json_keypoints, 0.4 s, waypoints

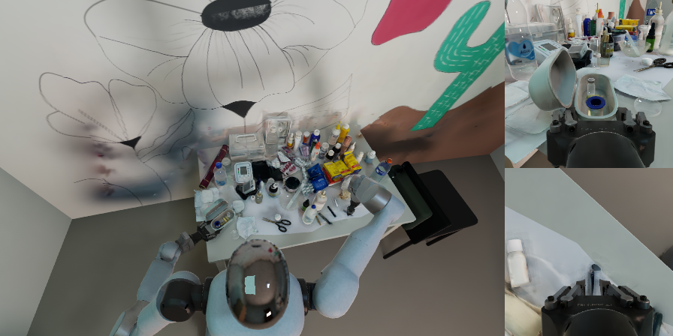R 479 -533 15, -7 -8 -99, -81 59 1, 22. L 406 183 24, 63 -69 -37, -74 -67 0, 61. Camera -101 19 1410, 53 -1 -85, 0 -100 1
{"right": {"points": [486.9, -523.2, 134.4, 496.0, -545.1, 14.9, 462.0, -520.5, 15.2]}, "left": {"points": [331.1, 265.7, 67.6, 376.4, 156.0, 23.6, 435.9, 210.1, 23.5]}}

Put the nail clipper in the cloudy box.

{"right": {"points": [487.0, -523.6, 126.3, 487.5, -539.1, 6.9, 471.2, -527.5, 7.0]}, "left": {"points": [331.2, 265.8, 67.6, 382.0, 161.2, 23.6, 430.3, 204.9, 23.5]}}
